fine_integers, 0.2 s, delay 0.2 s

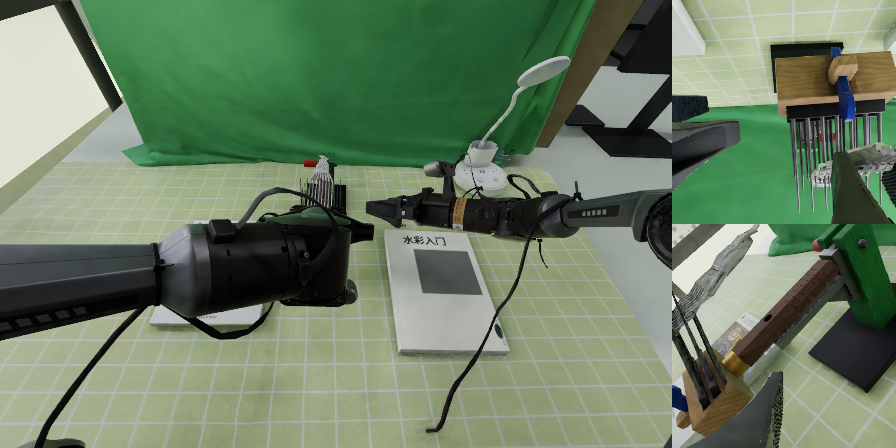R 438 -66 109, 43 85 -31, 67 -52 -52, 99. L 321 57 180, 77 2 -64, 1 100 4, 22. Camera 13 38 515, 67 -2 -74, 1 -100 4
43793,-6645,10949,-19394,-5245,-9723,9923,32070,5705,18044,278,22678,420,2197

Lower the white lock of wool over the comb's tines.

43783,-6641,10945,-19397,-5267,-9737,9960,32023,5488,17741,278,22786,300,0
